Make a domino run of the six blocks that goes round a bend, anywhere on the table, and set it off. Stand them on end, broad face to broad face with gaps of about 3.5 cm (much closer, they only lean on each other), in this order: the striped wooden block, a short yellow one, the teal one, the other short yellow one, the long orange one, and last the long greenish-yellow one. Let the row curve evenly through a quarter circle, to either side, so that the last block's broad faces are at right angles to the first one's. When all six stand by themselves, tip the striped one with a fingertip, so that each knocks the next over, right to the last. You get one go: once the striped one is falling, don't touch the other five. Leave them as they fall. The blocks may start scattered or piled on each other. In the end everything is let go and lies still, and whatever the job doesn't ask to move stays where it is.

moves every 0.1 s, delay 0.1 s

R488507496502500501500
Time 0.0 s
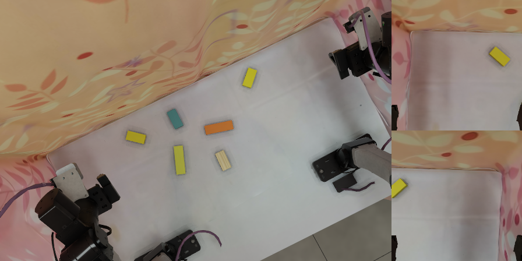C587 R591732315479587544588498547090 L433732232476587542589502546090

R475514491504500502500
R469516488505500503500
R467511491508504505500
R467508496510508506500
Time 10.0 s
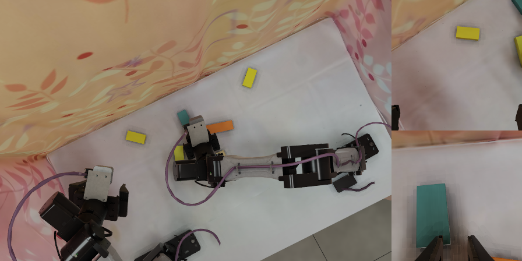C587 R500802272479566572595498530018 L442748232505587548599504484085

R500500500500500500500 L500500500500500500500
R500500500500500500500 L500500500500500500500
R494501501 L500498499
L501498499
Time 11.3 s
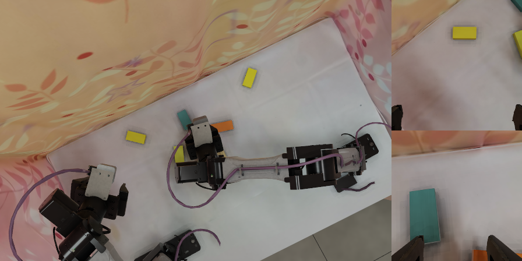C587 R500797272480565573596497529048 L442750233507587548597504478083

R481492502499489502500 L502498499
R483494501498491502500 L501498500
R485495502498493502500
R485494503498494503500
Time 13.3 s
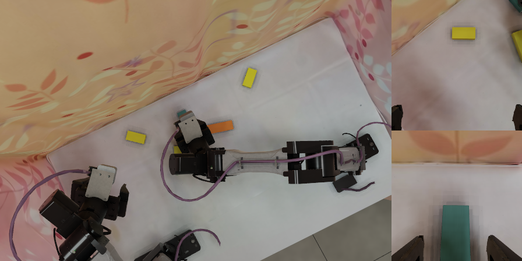C587 R491796274468566568590498544048 L443749232507587548597504478083

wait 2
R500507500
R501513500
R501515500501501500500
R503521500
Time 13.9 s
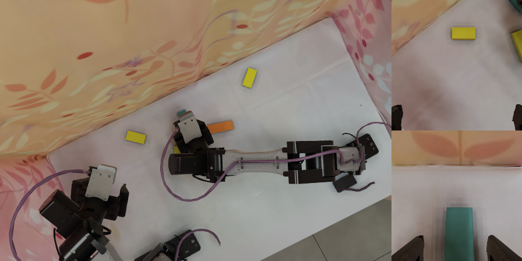C587 R490796274467565568590500544048 L443749232507587548597504478083

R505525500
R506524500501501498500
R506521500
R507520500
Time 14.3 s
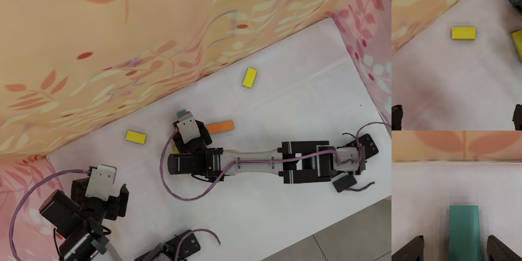C587 R489800274466565568590501544048 L443749232507587548597504478083

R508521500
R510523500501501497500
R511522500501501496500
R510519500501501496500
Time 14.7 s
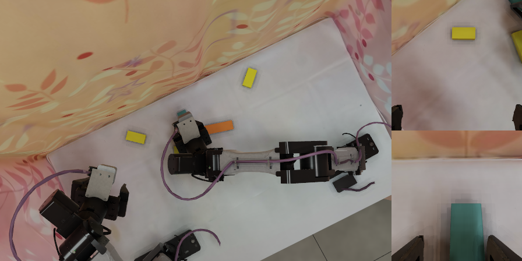C587 R489802274466565568590502544048 L443749232507587548597504478083

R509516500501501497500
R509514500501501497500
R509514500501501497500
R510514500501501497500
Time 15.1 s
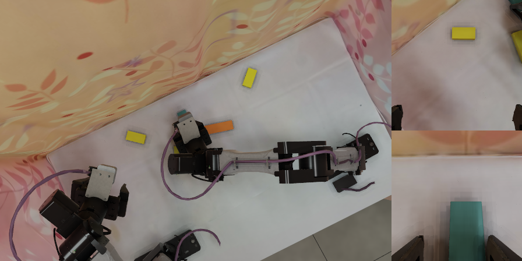C587 R489803274466565568590501544048 L443749232507587548597504478083

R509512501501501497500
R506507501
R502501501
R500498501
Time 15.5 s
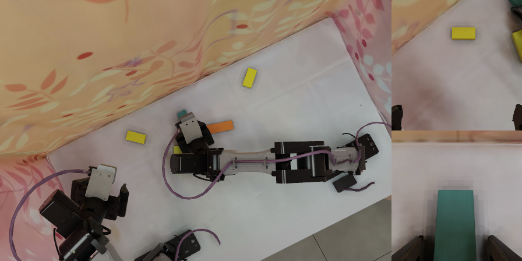C587 R491807274468566568590499543048 L443749232507587548597504478083

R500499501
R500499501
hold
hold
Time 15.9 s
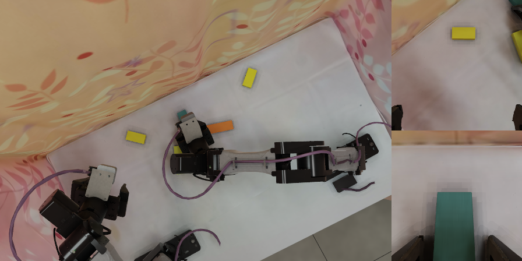C587 R491806275468565569590499543048 L443749232507587548597504478083

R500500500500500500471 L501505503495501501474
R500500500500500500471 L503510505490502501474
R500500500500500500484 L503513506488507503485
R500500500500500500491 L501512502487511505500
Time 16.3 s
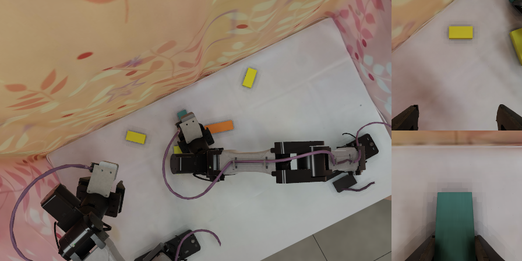C587 R491806275468565569590499543028 L444751234509589544597502475058

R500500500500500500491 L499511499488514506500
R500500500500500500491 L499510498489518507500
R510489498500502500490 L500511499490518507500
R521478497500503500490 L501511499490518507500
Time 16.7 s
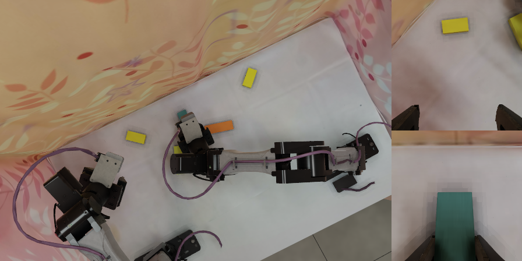C587 R492806275468565569590499543028 L444755237511593534593502463057

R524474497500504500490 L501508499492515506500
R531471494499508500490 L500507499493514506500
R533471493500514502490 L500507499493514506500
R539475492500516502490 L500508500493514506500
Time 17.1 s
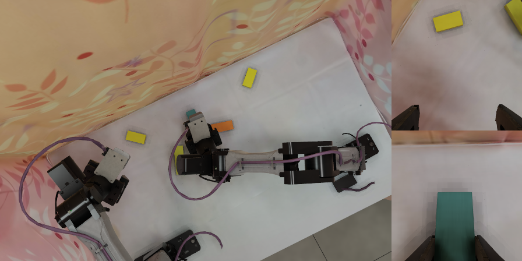C587 R499803274473566571593497537028 L445758239512595527587503450057

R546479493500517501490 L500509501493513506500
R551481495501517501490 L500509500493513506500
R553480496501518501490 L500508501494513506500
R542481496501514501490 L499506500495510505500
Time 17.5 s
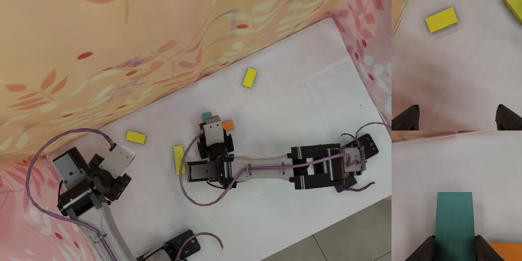C587 R513800272486566574598498520028 L446762240512597520579503439057

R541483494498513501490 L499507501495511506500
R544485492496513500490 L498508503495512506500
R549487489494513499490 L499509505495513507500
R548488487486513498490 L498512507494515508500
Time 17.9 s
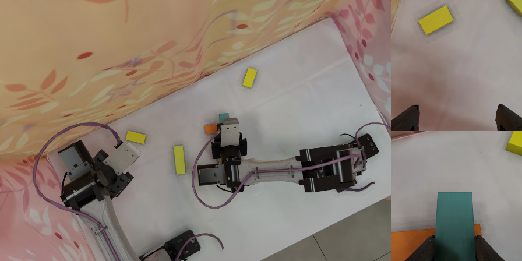C587 R525798271495567574600499507028 L447764242511598515573502432057

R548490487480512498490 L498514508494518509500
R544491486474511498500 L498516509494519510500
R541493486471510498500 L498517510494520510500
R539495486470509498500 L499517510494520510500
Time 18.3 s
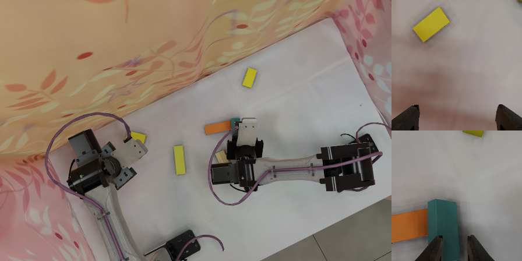C587 R536795268501579561600501497018 L448769246507599509561503421057

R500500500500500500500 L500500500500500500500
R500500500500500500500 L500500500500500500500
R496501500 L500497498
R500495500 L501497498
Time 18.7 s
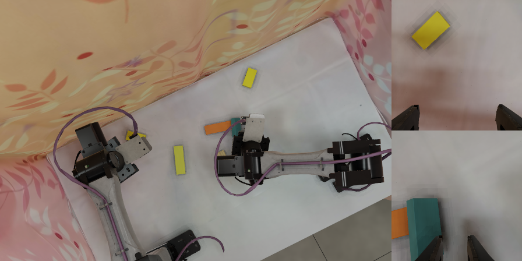C587 R538796268503583556600501494018 L449772247507599508557503418057

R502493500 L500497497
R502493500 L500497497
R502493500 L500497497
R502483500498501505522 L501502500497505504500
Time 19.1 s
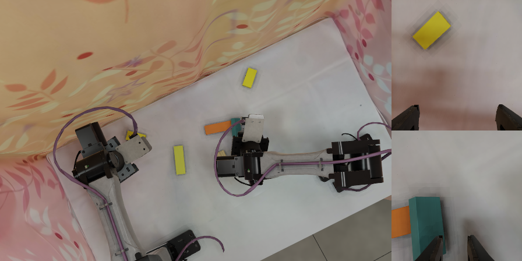C587 R538797268502583556600501494018 L449772247507599508557503418057

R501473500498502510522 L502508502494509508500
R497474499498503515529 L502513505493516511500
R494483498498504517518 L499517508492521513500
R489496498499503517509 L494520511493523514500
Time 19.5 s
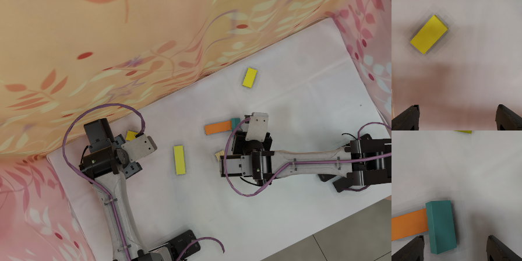C587 R536789268492583556599515492056 L451774249501600504547503412057

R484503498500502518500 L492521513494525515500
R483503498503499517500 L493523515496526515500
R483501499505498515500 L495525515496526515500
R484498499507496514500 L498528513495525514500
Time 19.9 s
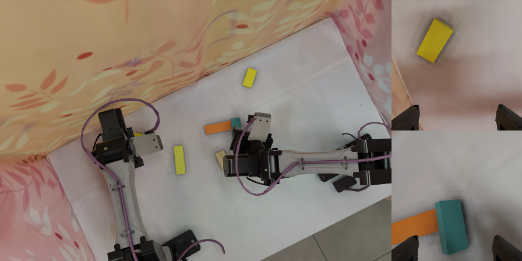C587 R535791268484581556596526490056 L451779254491600502528505404057

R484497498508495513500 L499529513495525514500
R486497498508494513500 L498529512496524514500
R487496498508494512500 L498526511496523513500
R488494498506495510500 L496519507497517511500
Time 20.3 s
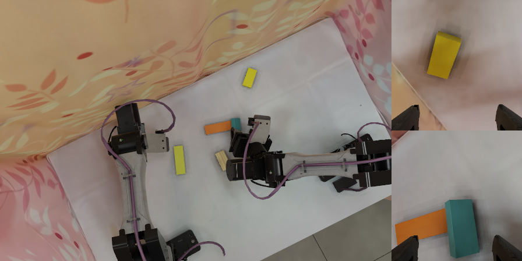C587 R533793268474575560593536495056 L453786258482598504504505400057

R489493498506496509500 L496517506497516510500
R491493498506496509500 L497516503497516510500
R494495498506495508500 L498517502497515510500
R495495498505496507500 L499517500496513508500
